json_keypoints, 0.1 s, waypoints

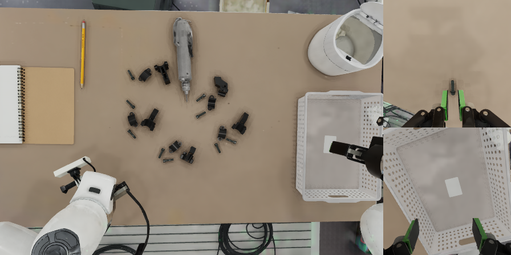R 461 -429 127, 0 0 -100, -30 -95 0, 83. L 352 167 45, 0 -1 -100, 51 -86 0, 15. Camera 557 -4 803, -5 -6 -100, 0 -100 6
{"right": {"points": [461.3, -429.1, 247.4, 477.0, -379.6, 127.6, 446.0, -477.6, 127.2]}, "left": {"points": [352.5, 167.6, 165.1, 361.1, 151.4, 45.1, 343.1, 181.9, 45.0]}}

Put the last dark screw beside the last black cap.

{"right": {"points": [462.5, -428.4, 247.3, 477.8, -379.0, 127.4, 446.4, -477.3, 127.2]}, "left": {"points": [354.2, 168.5, 136.1, 363.0, 152.4, 16.2, 344.9, 182.8, 16.0]}}
